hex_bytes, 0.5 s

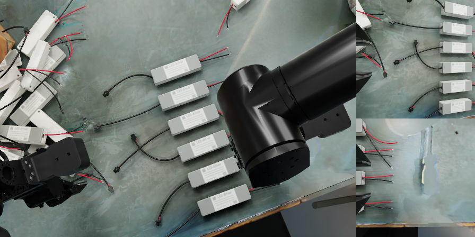R 153 867 113, 13 99 5, 35 0 -94, 38. L -188 864 73, 40 91 15, 35 0 -94, 38. Camera 975, 0 98 20, 100 0 0

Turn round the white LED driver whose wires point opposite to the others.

8C37FD81E800803800A6B800800800800800800A49
